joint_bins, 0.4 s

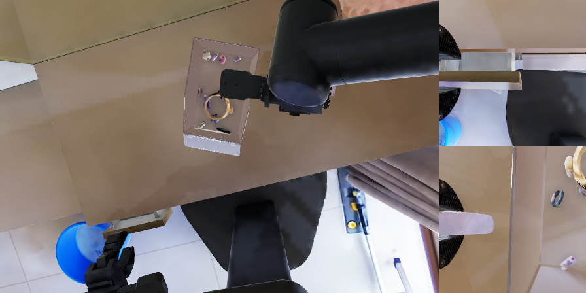R joints -78 -30 115 -105 -98 66 -32, 275 -164 36, 1 -15 -99, 95 -31 5, 28. L joints 64 66 -33 -146 -42 63 -13, 11 282 44, 21 1 -98, -98 -5 -21, 33. Camera 294 -64 855, -13 10 -99, -21 -98 -8

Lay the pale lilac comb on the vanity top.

133 133 131 136 135 125 134 102 128 128 128 128 128 128 128 79
